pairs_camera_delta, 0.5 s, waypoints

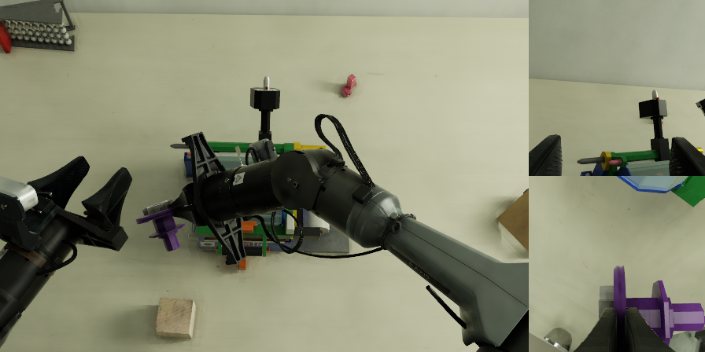R -108 40 709, -70 18 69, 32 94 8, 6. L -194 -1 638, 43 -72 54, 89 22 -41, 61. Camera 849, 4 -42 -91

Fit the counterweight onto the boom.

R: position x=+61 y=-54 z=-7 rotation rx=-5.6 ry=-0.5 rz=+21.7 grip=-6 | L: position x=+48 y=+24 z=+35 rotation rx=-11.8 ry=+18.4 rz=+4.5 grip=-28
